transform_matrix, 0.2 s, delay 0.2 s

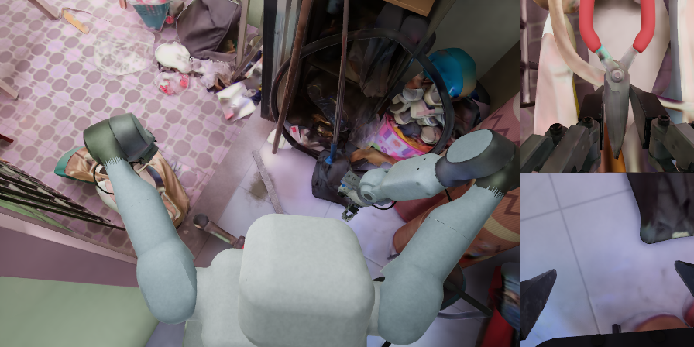R 340 -272 198, 0 0 -100, 82 -57 1, 101. L 440 601 192, 1 44 -90, 88 -43 -21, 21. Camera 3 53 1427, 35 2 -94, 7 -100 1
right matrix: 0.569 0.823 0.005 0.340 0.823 -0.569 -0.002 -0.272 0.001 0.005 -1.000 0.198; gripper: 0.101
left matrix: 0.476 0.879 0.005 0.440 0.786 -0.429 0.445 0.601 0.393 -0.208 -0.896 0.192; gripper: 0.021

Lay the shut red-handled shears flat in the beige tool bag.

right matrix: 0.570 0.822 0.006 0.340 0.822 -0.570 -0.001 -0.273 0.002 0.005 -1.000 0.198
left matrix: 0.475 0.880 0.000 0.430 0.787 -0.425 0.447 0.616 0.393 -0.212 -0.895 0.157; gripper: 0.000
